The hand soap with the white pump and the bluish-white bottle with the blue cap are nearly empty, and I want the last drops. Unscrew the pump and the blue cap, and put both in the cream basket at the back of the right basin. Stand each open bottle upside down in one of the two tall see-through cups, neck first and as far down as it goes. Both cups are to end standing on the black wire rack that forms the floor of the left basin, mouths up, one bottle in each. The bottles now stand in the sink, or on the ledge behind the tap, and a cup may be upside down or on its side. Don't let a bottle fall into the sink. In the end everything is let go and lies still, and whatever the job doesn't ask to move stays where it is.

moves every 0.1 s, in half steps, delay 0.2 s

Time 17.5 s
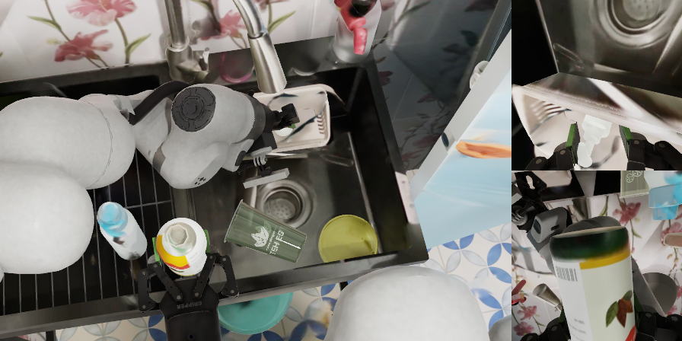C568 R469720313484499599401500484068e522609246 L510777384540586533414547483051e428653298

hold
R500500500498500514490 L479464487499500502500
R500500500496500531490 L459430474498498504500
R502502501494498539490 L433404463497494507500
R503502499493498543490 L426408460496490509500
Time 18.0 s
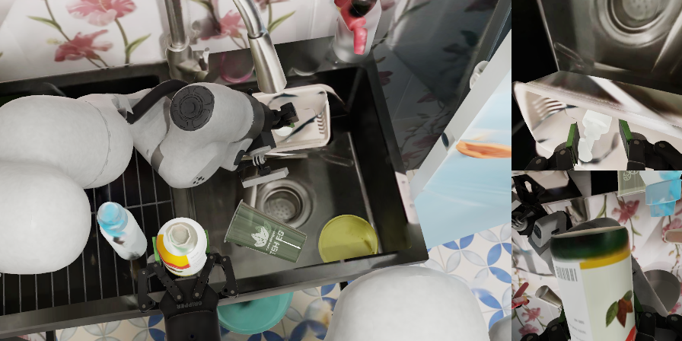C568 R469720313484499599402492484068e522609246 L508773383540586533413547482051e427649297

R500502500492498551490 L422422465495486513500
R500502500490498559490 L416428469496482516500
R499502502488498569490 L416424469495476517500
R501502503488498575490 L423422461493472517500
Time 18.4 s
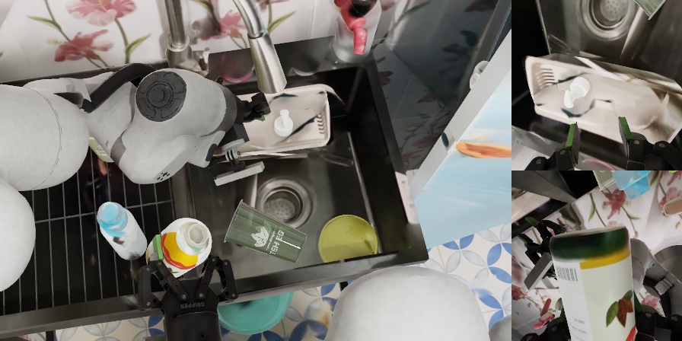C568 R469720313484499599411456485068e522609246 L492755377530589534412539473051e422627286

R501502503486498583490 L436416451492464518508
R500502500486498590490 L446410449493458517508
R500502500484498593490 L460406440493456517512
R500502500484498595490 L468408437494454515506
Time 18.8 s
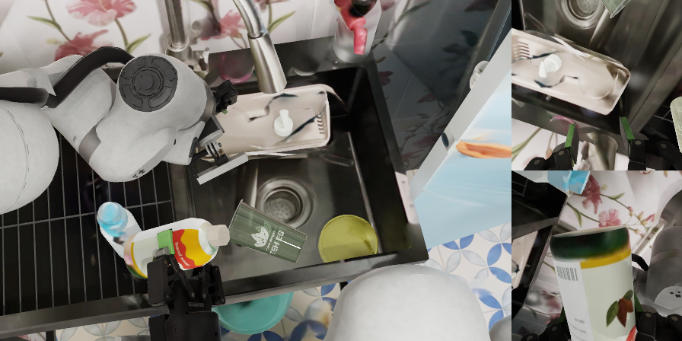C568 R469720313484499599453412491068e522609246 L476737369510593535417527451057e424609269

R501502503484498593490 L473408434495450513510
R501502503485498591490 L481408433495450513506
R501502503487498586490 L485408428493450512512
R502504501488498580490 L486410427492448509507
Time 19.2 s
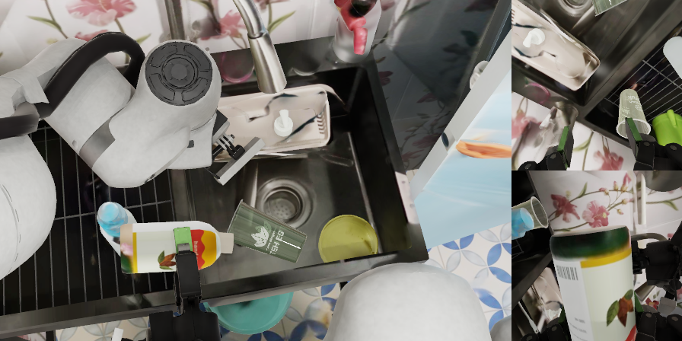C568 R469720313484499599532405504068e523609246 L469715355486594530442516420071e429597245

R500504500488498569490 L486416420490448502512
R500504500489498561490 L488420417487450499506
R501504503491498553490 L490434407485452489508
R501502503493498547490 L495442400485452483500
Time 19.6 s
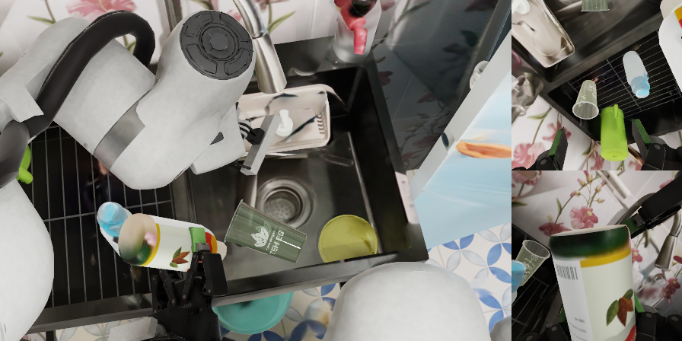C568 R469720313484499599573432511068e522609247 L466698341474595518473510404082e430593230

R499502502494498541490 L495468389485456470500
R499502502494500534490 L495486383483458463500
R499504502497500518490 L498530403488468467500
L500560428492480477500
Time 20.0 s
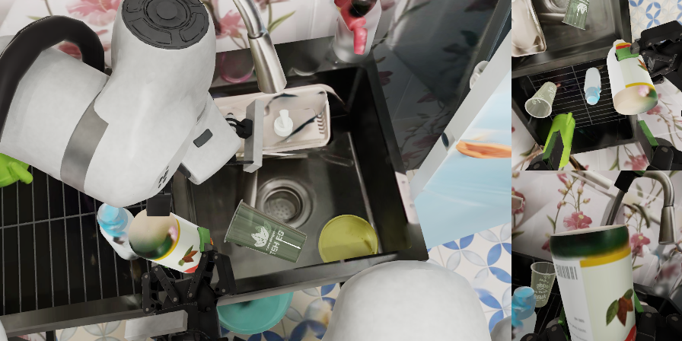C568 R469720313484499599591461514068e523609247 L464688320487599499509500400088e429593214

L508550466497492488500
L503516493
L502490501
L500498496
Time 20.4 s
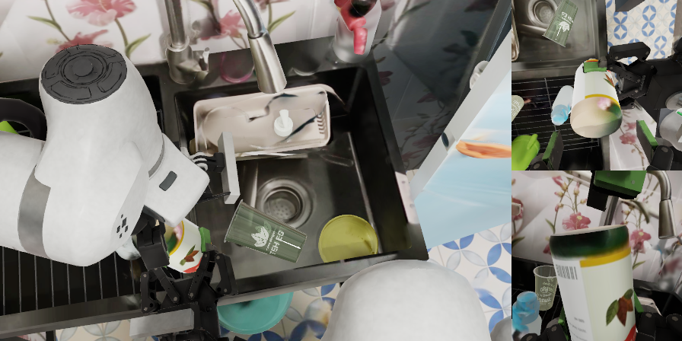C568 R469720313484499599593465515068e522609247 L464696308502600493522493403088e427594203

L499502497
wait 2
L499526497
L498552499496502498500
L502562501
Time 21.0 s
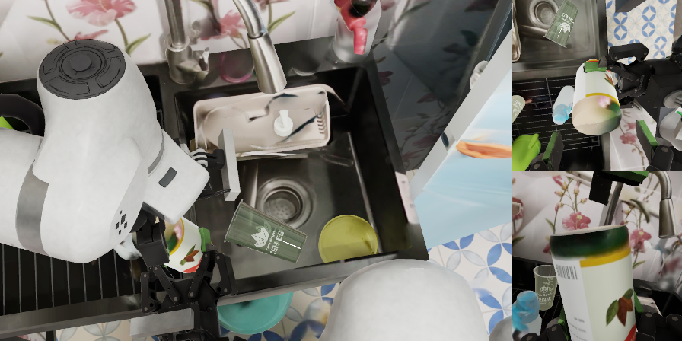C568 R469720313484499599593465515068e522609247 L464696308502600493522493403088e427593205

L506548502
L503520499500500500460
L502508496500500500460
L502500501500498500460
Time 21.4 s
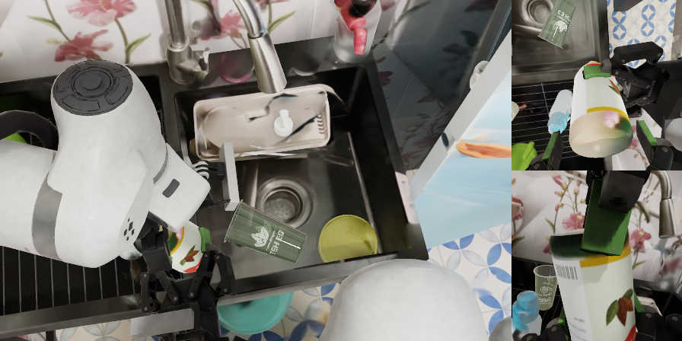C568 R469720313484499599593465515068e522609247 L464706308502600491521491403084e427593209

L503500499500500500460
L502500501500500500460
L503500499500500500460
L501502498500500500460
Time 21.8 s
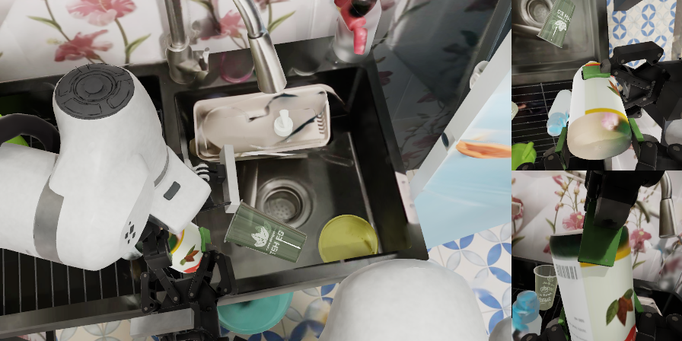C568 R469720313484499599593465515068e522609247 L464706308502600491521491403069e427593209

L501502498
R501498498500500500520
R500498496500500500520
R500498496500500500520
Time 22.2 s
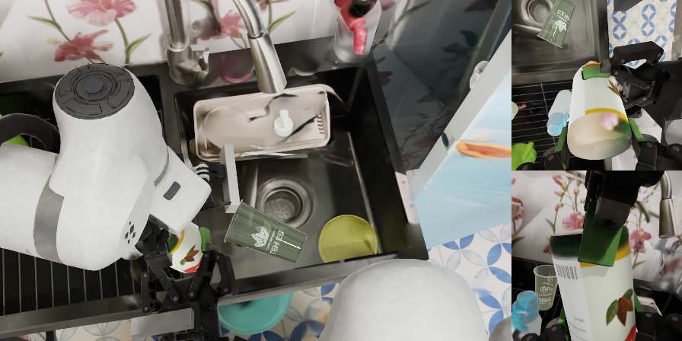C568 R469720313484499599593465515068e522609247 L464706308502600491521491403069e427593209

R502504496498500499513
R508506477 L497490527
R511506453 L492484551
R514504436 L474486582502508505490
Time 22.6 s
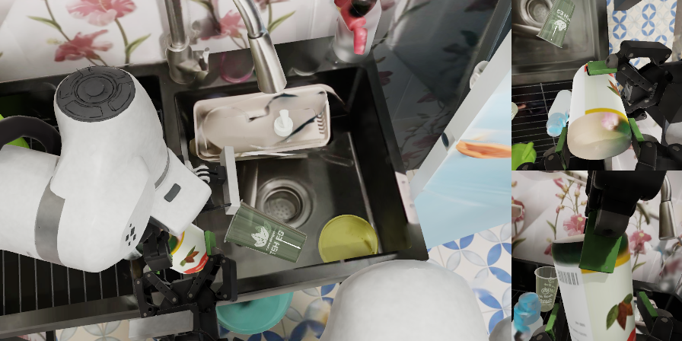C568 R469719312484498599593466515088e522609246 L464706308502600492521492403069e427593210

R516502437 L464492595502514510490
R511504468 L454502598505518515490
R506504492 L448510597507524518490
R504504506 L440522590510528522490
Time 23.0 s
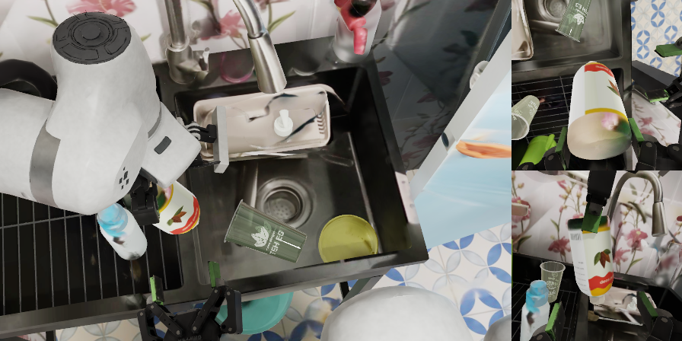C568 R471720300483498599593465515088e522609243 L457704327496600495513495401069e428593224

R503506503 L437528586512532523490
L434528585510534524490
L433524587508534521490
L433512591507532518490
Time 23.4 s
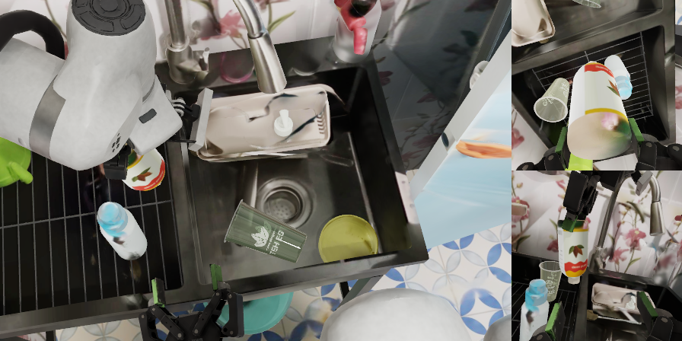C568 R471720301484498599593465515088e522609242 L446709343481598504493503400069e427594236

L435506592506530518490
L439492592499526513490
L445482594494524508490
L451504579494520504490
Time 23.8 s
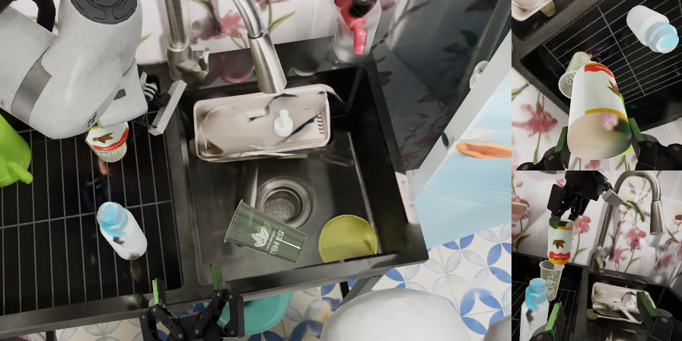C568 R471720301484499599593465515088e522609242 L432711362471595514469504405069e425598249

L461534562496516505490
L486536529497508503490
L497508512
L501486498
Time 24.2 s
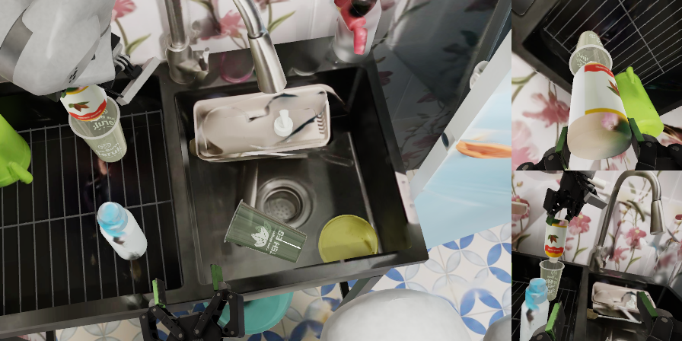C568 R471720301484499599593465515088e522609242 L423715377470594514457500410069e422603259

L498494495
L499504497
hold
hold
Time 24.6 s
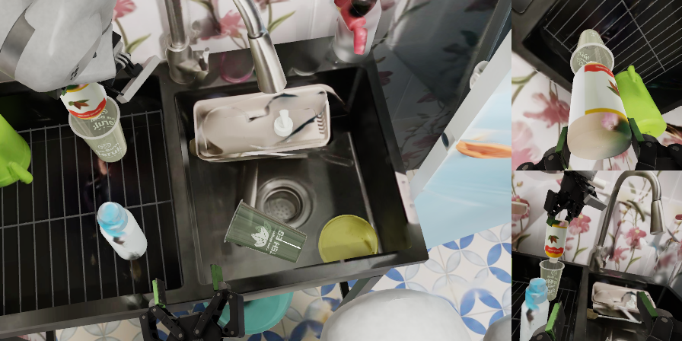C568 R471720301484499599593465515088e522609242 L423714377469594514457499410069e422603261

hold
L497526501499500497490
L497552501
L497576503499500497490
L498576504
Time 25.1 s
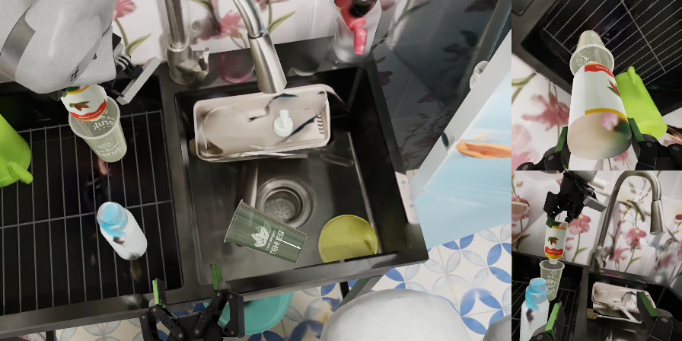C568 R471720301484499599593465515088e522609242 L423717377470594514457499410069e422604262

L499572502
L499572502
L499564502
L497554503
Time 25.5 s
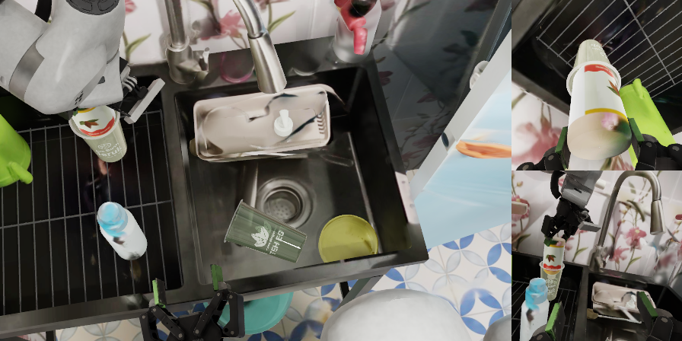C568 R471720301484499599593465515088e522609242 L423733377471595513457499410069e421609269

L497534503
L498526504
L501512503
L499504502
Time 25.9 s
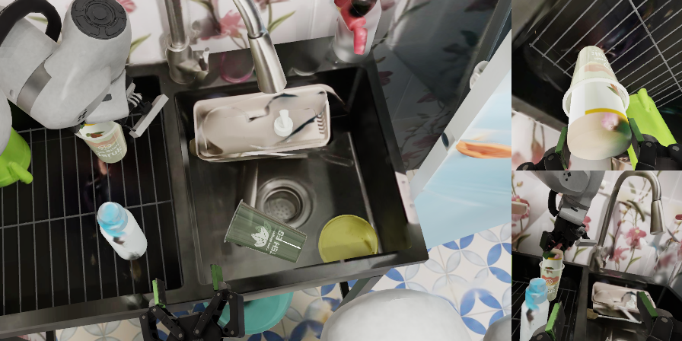C568 R471720301484499599593465515088e522609242 L423744377471595513457499410069e421613274

hold
hold
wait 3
R492498494505500472500 L500502500500500500519
R486498487510500441500 L500502500500500500519
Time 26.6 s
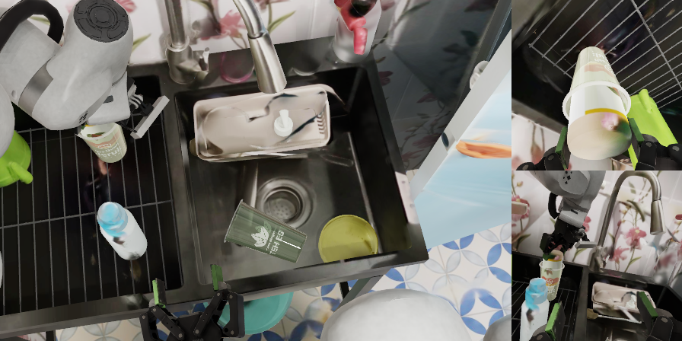C568 R471720301484499599593465515088e522609242 L423745377470595514457499410069e421614275

R481498483511500433500 L500502500500500500519
R485500485511502433500 L500502500500500500512
R485500485511502433500 L520468484502494496500
R483500484511502433500 L541434470504486495500
